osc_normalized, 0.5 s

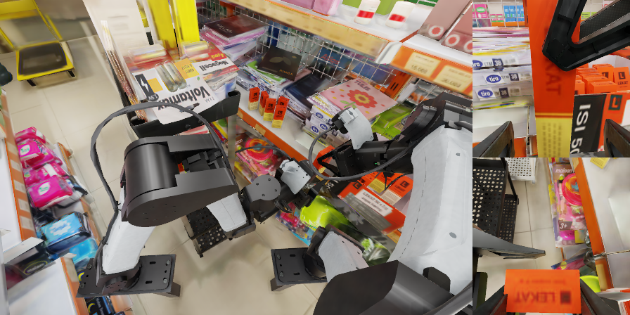R 192 -254 196, 59 31 -74, 50 -87 3, 39. L 192 -239 130, 50 -86 7, -86 -50 0, 65. Camera -83 -7 546, 62 -6 -78, -5 -100 3

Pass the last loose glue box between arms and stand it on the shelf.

[-0.002, -0.002, 0.000, -0.001, -0.009, -0.007, 0.30, 0.002, -0.001, -0.003, 0.000, 0.000, 0.000, -0.35]
